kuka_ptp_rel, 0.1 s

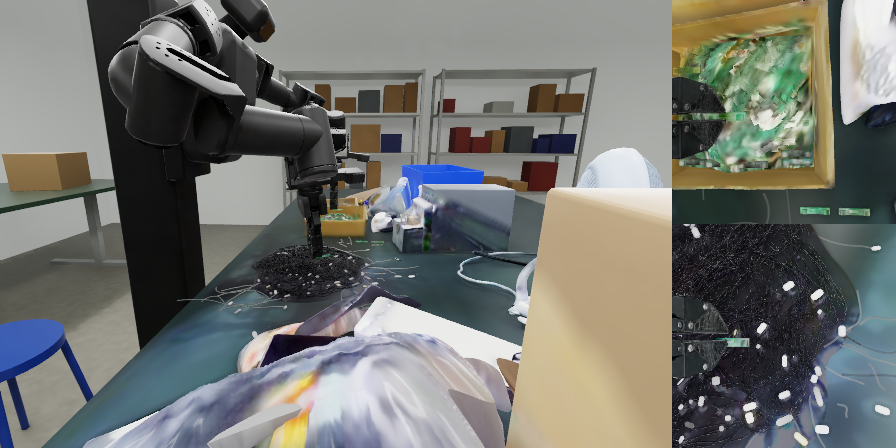R joints -23 -60 46 -122 -125 57 -61, 265 -170 58, 4 21 -98, 35 -92 -18, 8. L joints -75 73 -99 -123 145 37 66, 282 259 94, -1 0 -100, -4 -100 0, 8. Camera 352 -943 323, -5 97 -24, 100 5 0

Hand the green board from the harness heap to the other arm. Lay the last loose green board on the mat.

R: PTP_REL {A1 -0.76, A2 0.36, A3 -0.65, A4 -0.37, A5 3.51, A6 3.38, A7 4.35}
R: GRIP(1.8)
L: PTP_REL {A1 0.05, A2 -2.19, A3 0.09, A4 0.44, A5 1.31, A6 -1.99, A7 1.20}
L: GRIP(2.7)
